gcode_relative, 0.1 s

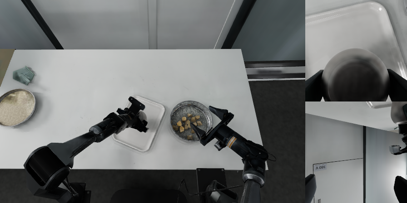R 268 -228 231, 71 64 -30, -66 75 4, 99. L 318 33 75, 38 -30 -88, -60 -80 2, 75. Camera 22 -47 926, 41 2 -91, 1 -100 -1

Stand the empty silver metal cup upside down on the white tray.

T1 G91 G1 X0.0 Y0.0 Z0.0 A0.0 B0.0 C0.0 S99.8
T2 G91 G1 X-0.3 Y0.2 Z-3.1 A0.0 B0.0 C0.0 S34.1
